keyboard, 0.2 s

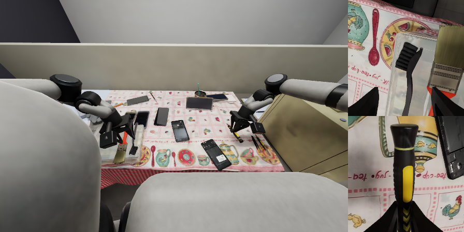R 296 437 343, -23 95 -19, -97 -25 -6, 12. L -191 386 259, 25 96 -13, -95 21 -24, 51. Base. Camera 508, 0 70 71, 100 0 0

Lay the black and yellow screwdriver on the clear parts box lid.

R> a22 r14 k4 e4 j5 x12 L> d16 r9 w3 k3 q4 l5
